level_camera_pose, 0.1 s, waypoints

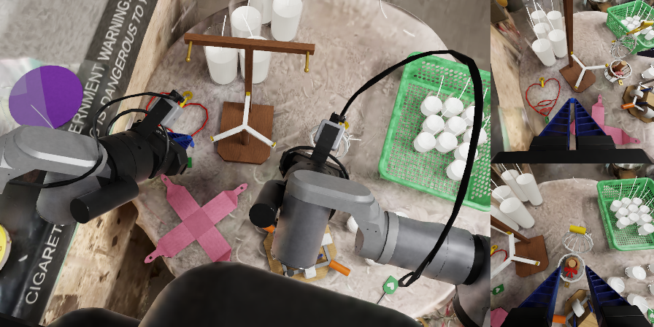R 146 746 257, 25 75 61, 92 2 -39, 49. L -116 723 294, 46 71 54, 75 0 -66, 10. Camera 914, 0 95 32, 100 0 0
R536687314525575561592502461049 L471681323546571554575500434010

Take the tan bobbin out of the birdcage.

R535695312524573564594500465050 L471681324546571554576500435000
